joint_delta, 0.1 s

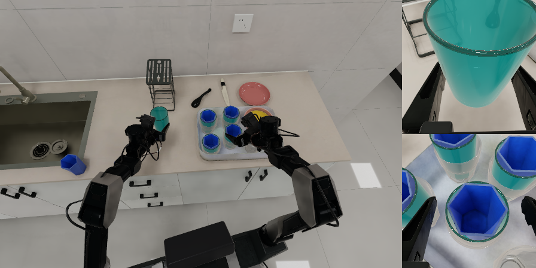R joints -1 91 -56 -4 20 -13, 402 -290 141, 81 35 -47, 39 -92 0, 88. L joints -29 132 -97 -23 -7 4, 539 4 113, 76 -60 -25, -62 -79 0, 67. Camera -3 -3 869, 49 -16 -85, -28 -96 2

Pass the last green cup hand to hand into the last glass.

R503489420596535476512 L476477507518478508459
